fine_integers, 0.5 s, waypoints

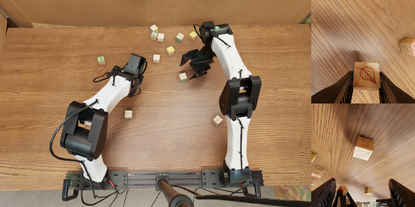R 451 -109 88, -11 45 -89, -86 -49 -14, 72. L 411 136 58, 39 7 -92, 80 -51 30, 30. Camera 26 37 893, 32 -1 -95, -1 -100 0
45057,-10862,8807,-24066,13470,4648,7175,41110,13568,5778,25557,14688,5730,3006

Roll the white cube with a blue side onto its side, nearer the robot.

45573,-10284,6687,-21610,16407,5836,6302,35738,4520,4654,19630,18680,-4234,2426
